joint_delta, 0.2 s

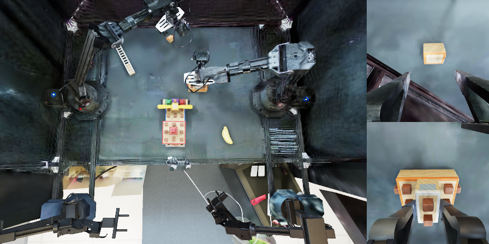R joints -4 11 20 -18 57 97, 78 -90 59, 26 2 -96, 0 100 3, 31. L joints 40 44 -37 1 83 84, 352 50 67, 1 2 -100, -69 73 1, 53. Camera -310 -5 1035, 19 -1 -98, -1 -100 1

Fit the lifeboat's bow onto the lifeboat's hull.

R500500500500500500489 L503490510498495499501
